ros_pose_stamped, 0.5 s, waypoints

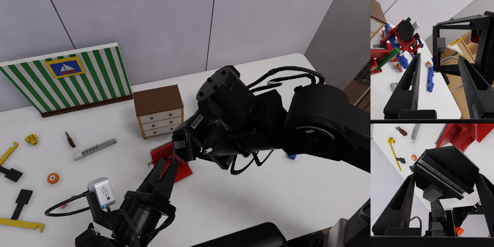R 264 -38 238, 42 45 -79, -60 -51 -62, 66. L 229 14 244, 78 -62 4, -41 -47 78, 41. Camera 58 25 663, 51 -13 -85, -26 -97 0
right_pose: {position: {x: 0.2641, y: -0.0376, z: 0.2381}, orientation: {x: -0.864, y: 0.383, z: -0.106, w: 0.309}}
right_gripper: {position: 0.0662}
left_pose: {position: {x: 0.2293, y: 0.0143, z: 0.2439}, orientation: {x: 0.688, y: 0.078, z: 0.511, w: 0.509}}
left_gripper: {position: 0.0410}

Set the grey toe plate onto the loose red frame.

right_pose: {position: {x: 0.2640, y: -0.0378, z: 0.2402}, orientation: {x: -0.863, y: 0.383, z: -0.107, w: 0.312}}
right_gripper: {position: 0.0251}
left_pose: {position: {x: 0.2394, y: 0.0066, z: 0.2462}, orientation: {x: 0.685, y: 0.077, z: 0.508, w: 0.516}}
left_gripper: {position: 0.0341}
